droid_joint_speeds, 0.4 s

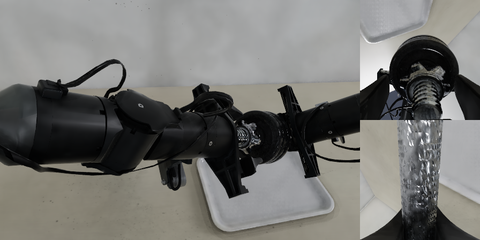R joints -4 96 -48 69 51 15, 340 -174 135, 31 68 -67, -83 -16 -54, 21. L joints -56 99 -62 -80 0 -69, 281 -111 201, 46 -69 -55, 87 25 42, 75. Camera 7 -10 487, 75 0 -66, -2 -100 -2

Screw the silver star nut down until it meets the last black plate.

[0.00, 0.00, 0.00, 0.00, 0.00, 0.00, 1.00, -0.06, 0.01, 0.00, 0.77, -0.16, -0.32, 0.59]
